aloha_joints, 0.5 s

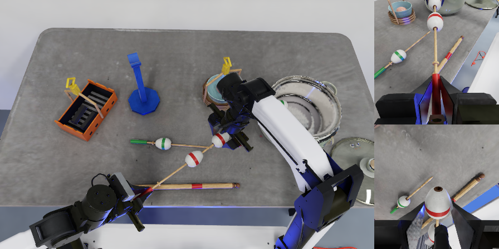R joints 28 104 98 -79 -13 80, 302 -107 148, -6 22 -97, -80 -60 -8, 41. L joints -57 37 26 -25 -4 -1, 151 96 132, 47 -64 -61, -80 -60 0, 13. Camera -6 -1 852, 45 -1 -89, 1 -100 2
[-1.000, 0.649, 0.458, -0.438, -0.066, -0.011, 0.14, 0.482, 1.815, 1.705, -1.372, -0.219, 1.392, 0.47]

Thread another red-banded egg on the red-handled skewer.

[-1.000, 0.649, 0.458, -0.439, -0.067, -0.011, 0.00, 0.553, 1.794, 1.673, -1.345, -0.211, 1.466, 0.41]
